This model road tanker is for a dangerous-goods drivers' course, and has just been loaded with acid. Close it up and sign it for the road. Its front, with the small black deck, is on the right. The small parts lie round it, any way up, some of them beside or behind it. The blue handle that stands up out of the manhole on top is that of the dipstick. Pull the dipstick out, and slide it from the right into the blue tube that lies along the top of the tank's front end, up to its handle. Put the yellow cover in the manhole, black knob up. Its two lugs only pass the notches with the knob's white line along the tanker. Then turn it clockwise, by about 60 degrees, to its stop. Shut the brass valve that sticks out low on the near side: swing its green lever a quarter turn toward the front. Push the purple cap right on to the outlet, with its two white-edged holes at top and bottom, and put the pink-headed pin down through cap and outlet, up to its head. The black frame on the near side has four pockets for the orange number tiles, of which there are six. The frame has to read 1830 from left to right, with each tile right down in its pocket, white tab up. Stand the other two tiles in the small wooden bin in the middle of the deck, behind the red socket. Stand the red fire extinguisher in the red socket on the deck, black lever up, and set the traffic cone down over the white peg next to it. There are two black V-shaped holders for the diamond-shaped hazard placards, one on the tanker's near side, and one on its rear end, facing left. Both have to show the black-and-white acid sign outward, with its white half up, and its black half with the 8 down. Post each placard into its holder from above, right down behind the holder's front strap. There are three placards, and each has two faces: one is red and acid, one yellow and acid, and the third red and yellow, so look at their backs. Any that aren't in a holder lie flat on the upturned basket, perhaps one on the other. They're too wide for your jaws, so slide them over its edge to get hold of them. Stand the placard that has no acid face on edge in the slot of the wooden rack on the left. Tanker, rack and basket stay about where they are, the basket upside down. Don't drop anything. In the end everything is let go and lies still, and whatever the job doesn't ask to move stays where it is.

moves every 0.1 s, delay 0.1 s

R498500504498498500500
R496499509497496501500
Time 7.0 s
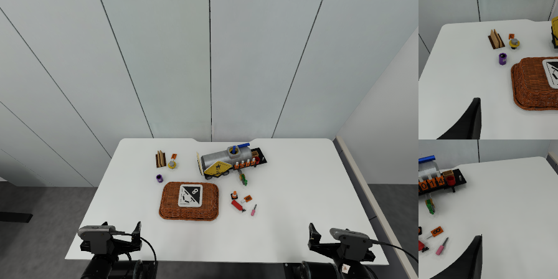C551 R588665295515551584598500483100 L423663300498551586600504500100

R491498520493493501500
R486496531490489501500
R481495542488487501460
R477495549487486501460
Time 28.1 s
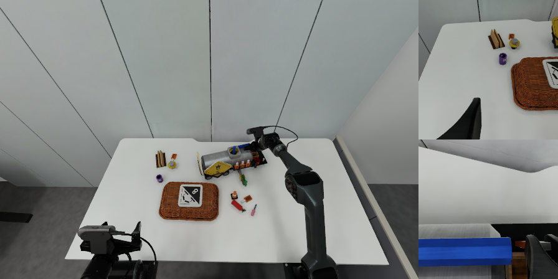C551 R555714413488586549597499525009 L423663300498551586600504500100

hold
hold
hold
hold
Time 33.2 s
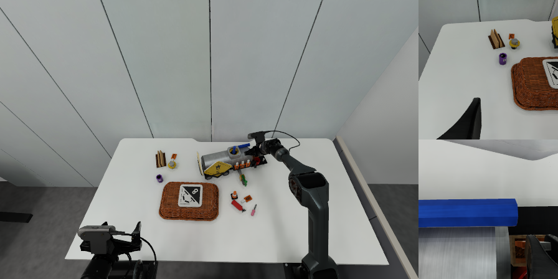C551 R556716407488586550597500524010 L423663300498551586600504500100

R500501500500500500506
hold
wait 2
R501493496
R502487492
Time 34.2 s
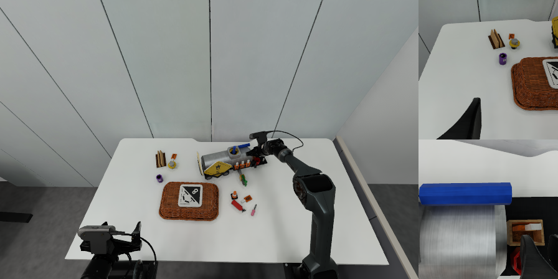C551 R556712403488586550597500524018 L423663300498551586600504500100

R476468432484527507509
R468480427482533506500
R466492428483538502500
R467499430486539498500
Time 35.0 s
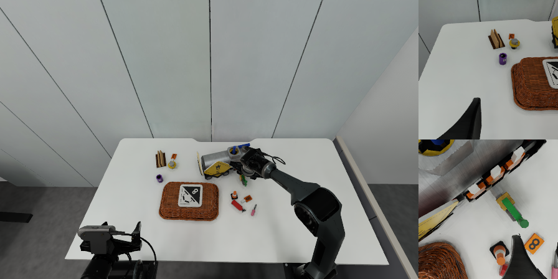C551 R536702363510595529591504458035 L423663300498551586600504500100

R506531497500508494500
R507525503500504496500
R505513504
R504505503
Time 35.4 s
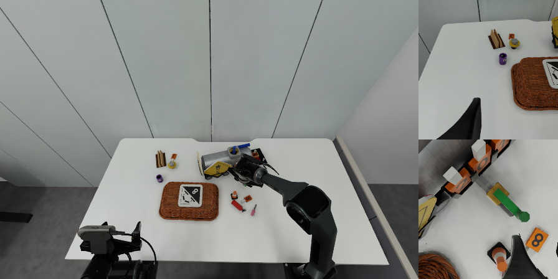C551 R536711361517595527586499449035 L423663300498551586600504500100

R504501502
R505500501
R505500501
R505500501
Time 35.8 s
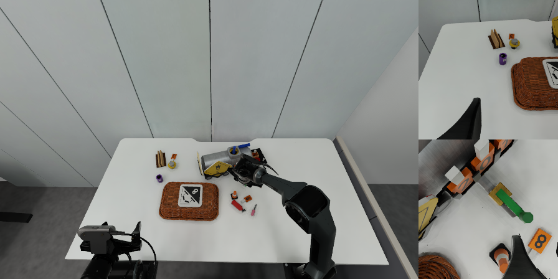C551 R536712361516595528586500449035 L423663300498551586600504500100

R505500501
R504501500
R502501500
hold
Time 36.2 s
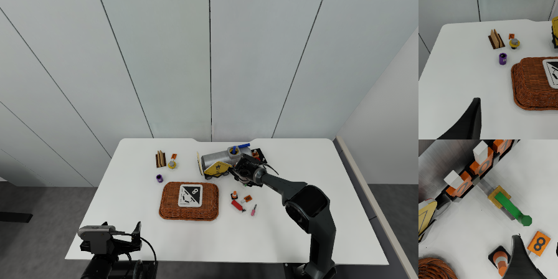C551 R536711362517594528586499449035 L423663300498551586600504500100

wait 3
R502505502
R503511503
R504520506
R504526508
R503525509
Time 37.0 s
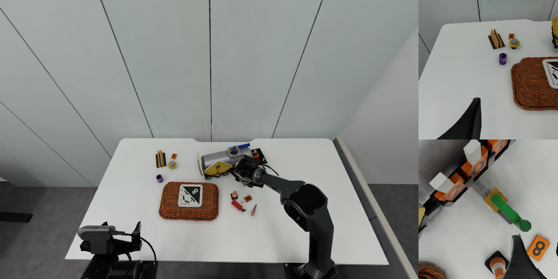C551 R538715362519594527586498449035 L423663300498551586600504500100

R503523509
R502517507
R501514506
R500508504
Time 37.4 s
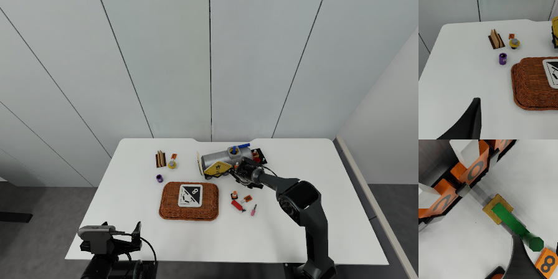C551 R540723364519594527586497449035 L423663300498551586600504500100

R499504502
hold
hold
hold
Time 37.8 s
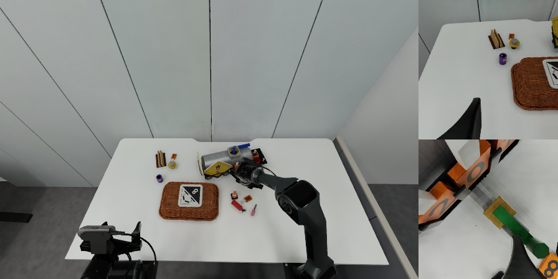C551 R540725365519594527586498449035 L423663300498551586600504500100

hold
R499500500501500500475
R499500500501500500475
R500500500501500500487
hold
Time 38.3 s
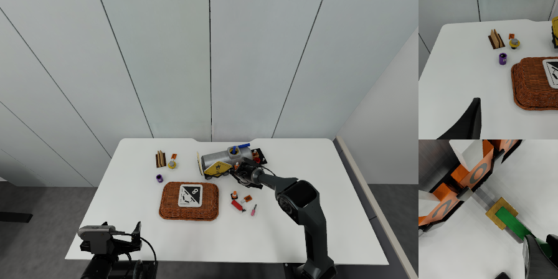C551 R540725365518594528586499449013 L423663300498551586600504500100

hold
hold
hold
hold
hold
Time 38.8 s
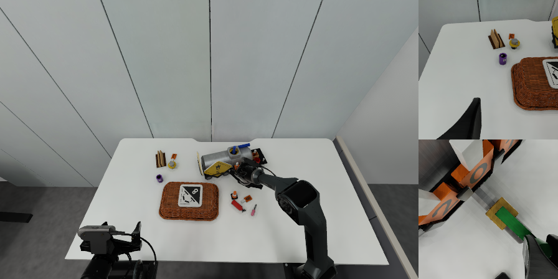C551 R540725365518594529586499449013 L423663300498551586600504500100

hold
R501500501500496500500
R502499501500491500500
R505500503499482499500
R508500504499474499500
R509499505499469499500
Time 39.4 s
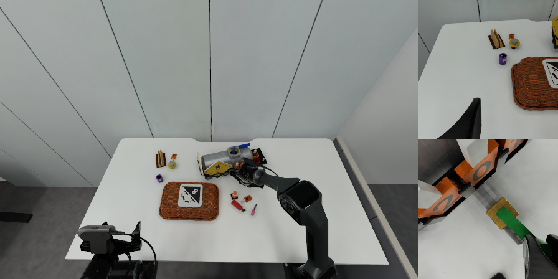C551 R540725366515594531591500458013 L423663300498551586600504500100

R509499506499467499500
R508500507500468499500
R507500508500468499500
R507499508500468499500
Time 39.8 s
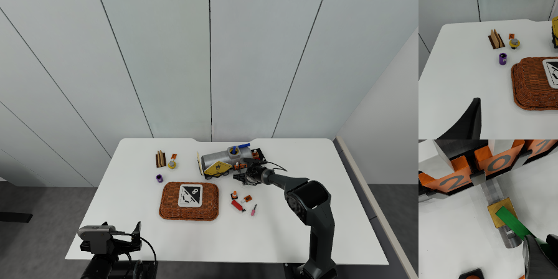C551 R543725368504594533600499491013 L423663300498551586600504500100

R506499508500467499500
R505500509500467499500
R505500509500467499500
R503500509499468499500
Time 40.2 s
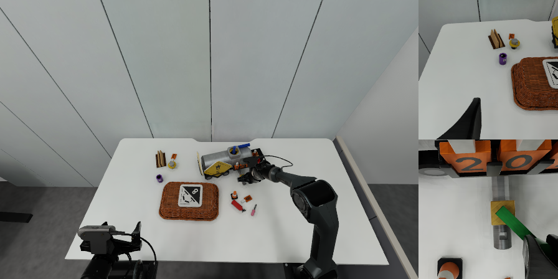C551 R545725370492594532597500525013 L423663300498551586600504500100

R502499510499468499500
R501499511499467499500
R500499511500467499500
R499499510500470500500
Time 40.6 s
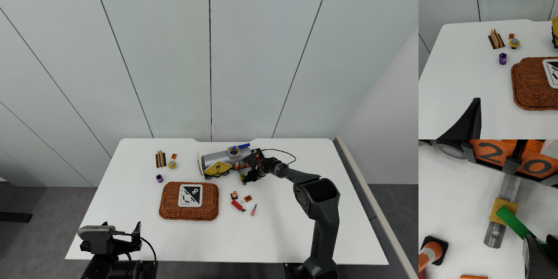C551 R547725373481595527583500556013 L423663300498551586600504500100

R498499509500473500500
R498500507499477500500
R497500506499481500500
R497499505500483500500
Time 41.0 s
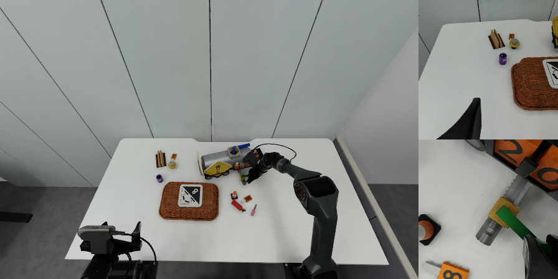C551 R547725376475595521564500577013 L423663300498551586600504500100

R497499505500484500500
R497500505500486500500
R497500504500487501500
R498500503500491501500
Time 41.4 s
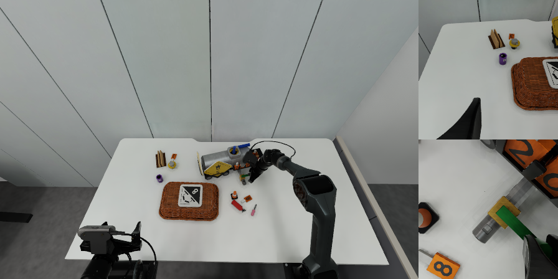C551 R546725378472595517552500585013 L423663300498551586600504500100

R498500502500494501500
R498500502500496500500
R498499502500497500500
R498500502500497500500
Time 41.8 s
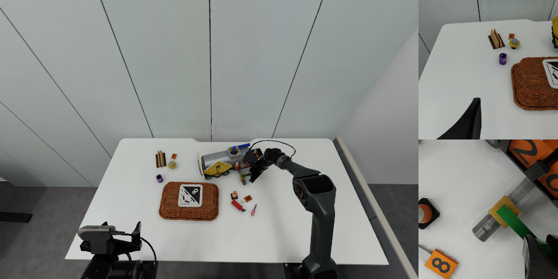C551 R546725378471595515549501587013 L423663300498551586600504500100

R498500502
R498499502
R498500502
hold
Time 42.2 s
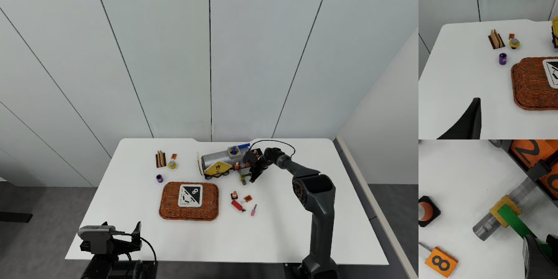C551 R546725378471595514547501588013 L423663300498551586600504500100

hold
R500500500500500501506
hold
R499500500500500501514
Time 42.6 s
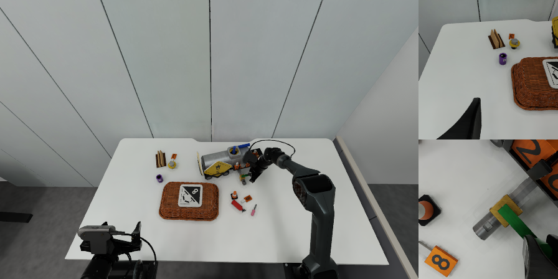C551 R546725378471595514546501589013 L423663300498551586600504500100

R499500500500500500509
hold
R500497501
R500496502
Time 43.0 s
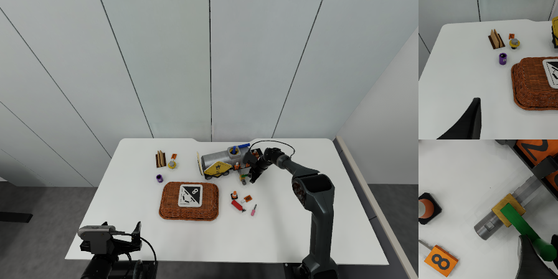C551 R546726377471595513545502589022 L423663300498551586600504500100

R501496502
R500497501
R503490500
R505483499
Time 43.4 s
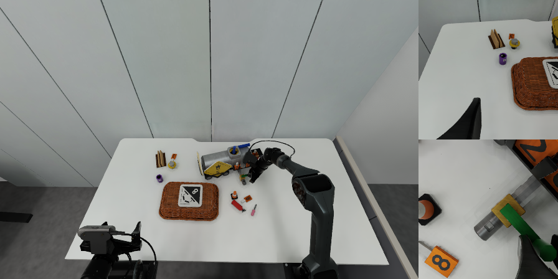C551 R546726377471595513546502589022 L423663300498551586600504500100

R509470495
R512460492500501500500
R510458488500508498500
R505461486500515496500
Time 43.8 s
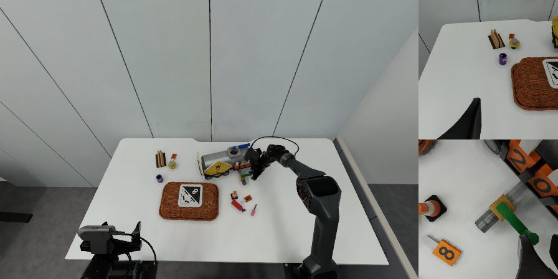C551 R547716377470594515547500588022 L423663300498551586600504500100

R496466484501524496500
R487471483503529496500
R481474484506531499500
R479474488510533502500
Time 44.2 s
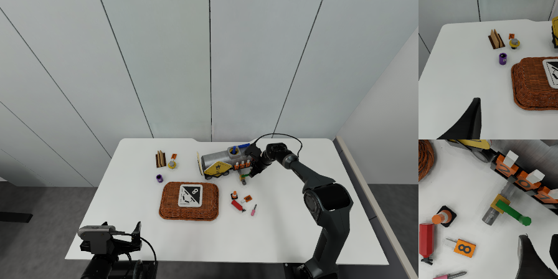C551 R547705373479595522565497576022 L423663300498551586600504500100

R477475492513532506500
R475476494515531509500
R475481497514526512500
R476486499513522513500
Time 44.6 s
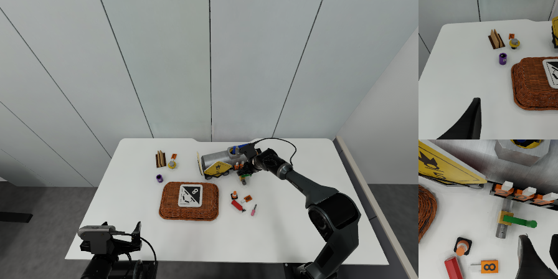C551 R538695370488590542590492543022 L423663300498551586600504500100

R480498506510515511500
R484508510508510509500
R489514512505504505500
R493519511
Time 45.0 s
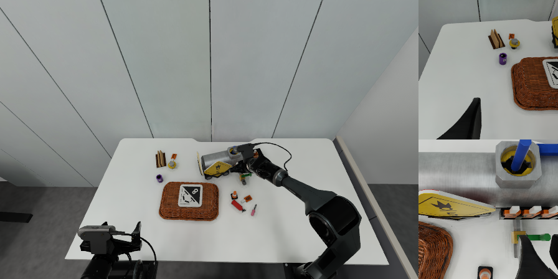C551 R532693372487582555597499525022 L423663300498551586600504500100

R496516506
R498510502
R499505501
R499504501
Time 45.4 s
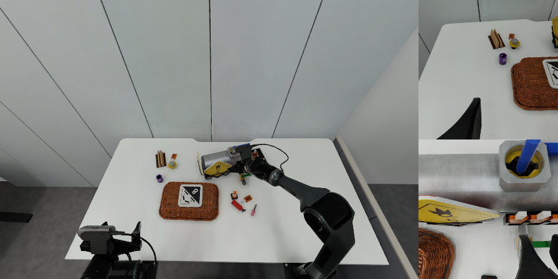C551 R531697374486582556597500524022 L423663300498551586600504500100

R499504501
R499504500
R500503500
R500502500
R500502499
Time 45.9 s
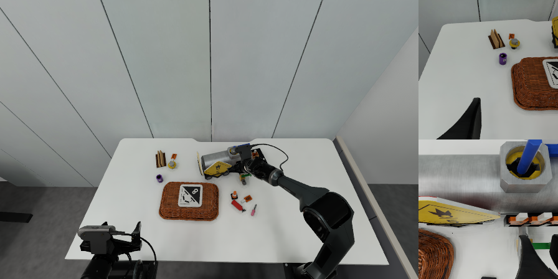C551 R531697374486581556597499525022 L423663300498551586600504500100

R500502499
hold
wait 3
R499505503
R497509506
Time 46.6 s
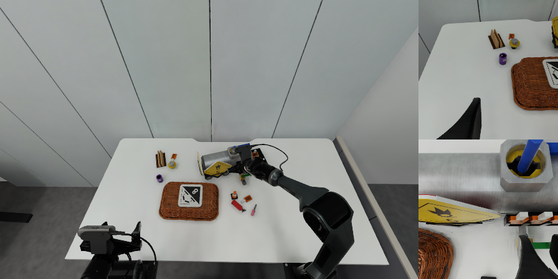C551 R531698374486582556597499525022 L423663300498551586600504500100

R496516511
R495518516
R494516518
R495514519
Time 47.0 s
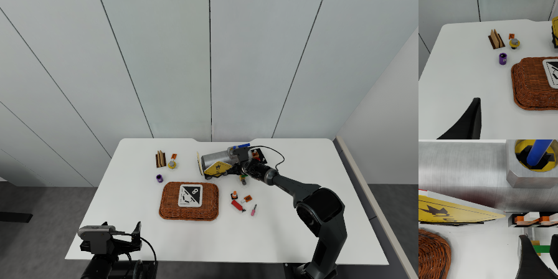C551 R529705376487583554597498526022 L423663300498551586600504500100

R497510517
R498507515
R499501511
R500497508
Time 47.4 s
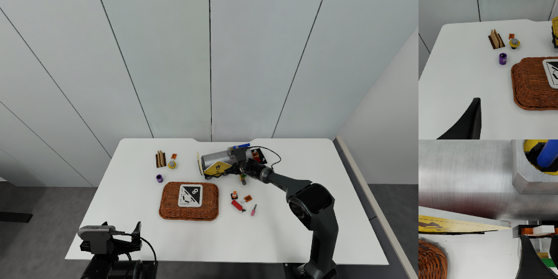C551 R528710380486583554596498526022 L423663300498551586600504500100

R500494506
R500494506
R500494505
R500496504
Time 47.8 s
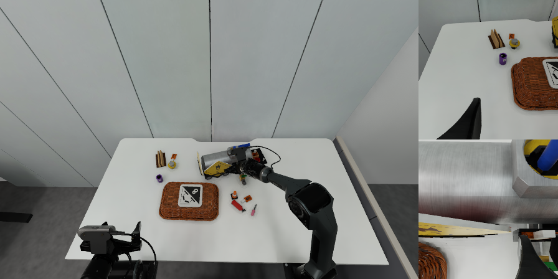C551 R528710381486582555597499526022 L423663300498551586600504500100

R500498502
hold
R500499501500501500478
R500500500500501500478
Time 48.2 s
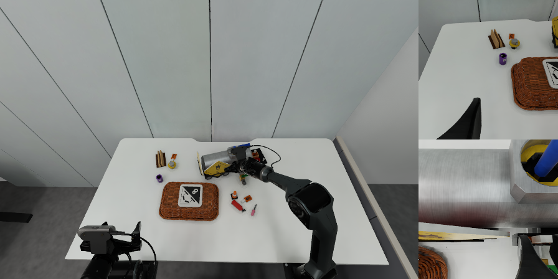C551 R528709382486582556597499525016 L423663300498551586600504500100

R500500499500500500491
R500500499500500500492
R499500499500500500492
hold
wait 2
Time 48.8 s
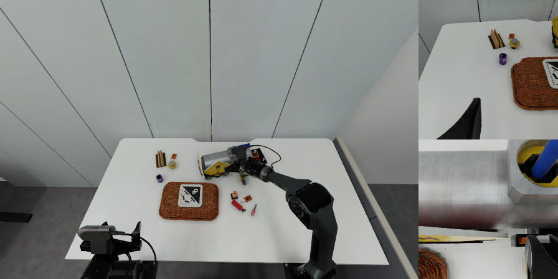C551 R528709382486582556597499524009 L423663300498551586600504500100

hold
R501494500
R501488500
R501475499
R501463499
R506448504501500501492
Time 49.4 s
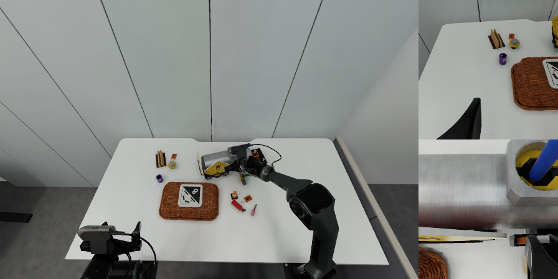C551 R528706382487582556597499524009 L423663300498551586600504500100

R512439509502500502492
R526440521504499503492
R540447531506500503492
R551470538505500501492
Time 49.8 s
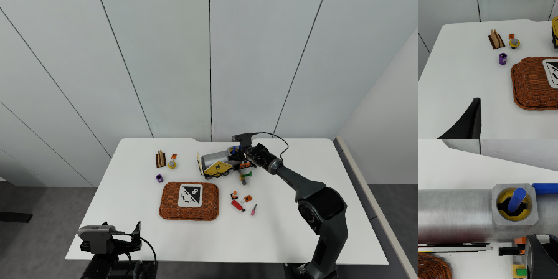C551 R533688387485579559597501525009 L423663300498551586600504500100

R556488542504500500492
R550513537501500499492
R544533533498499498492
R527542522495499498492
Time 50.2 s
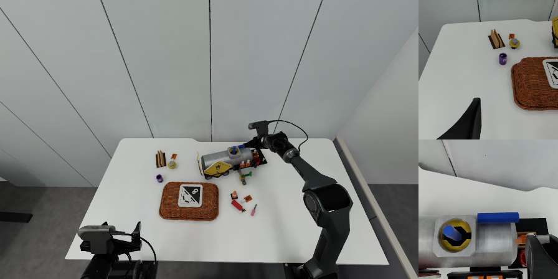C551 R551686400486577562597499523009 L423663300498551586600504500100

R514541513494499499492
R504529506496499500492
R499518503497499501492
R497507503
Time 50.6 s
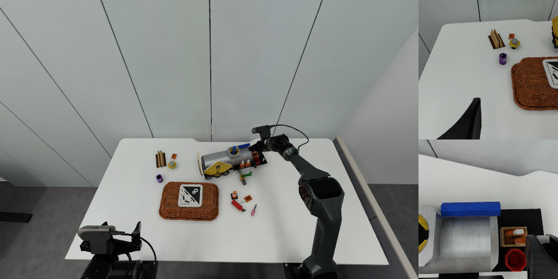C551 R557699403488582555597499524009 L423663300498551586600504500100

R497501503
R498498502
R499498502
R499498502
R499498502
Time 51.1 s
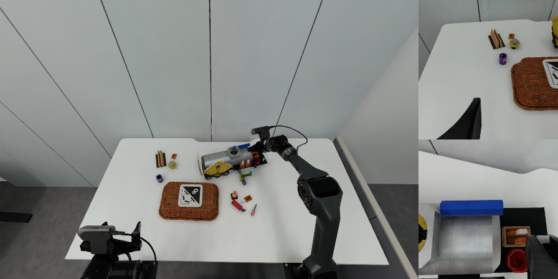C551 R557701403487583555597499524009 L423663300498551586600504500100

R499498502
R500499502
hold
hold
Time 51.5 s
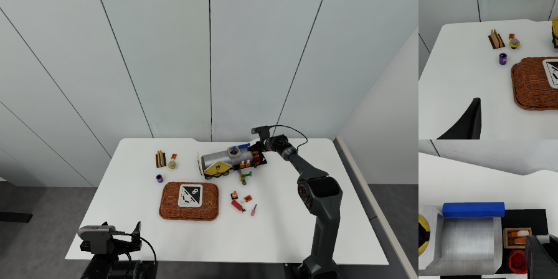C551 R556700403486582555597500524009 L423663300498551586600504500100

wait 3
R501501500
R501502500
R501503499
R501505499
R501507498499500499492
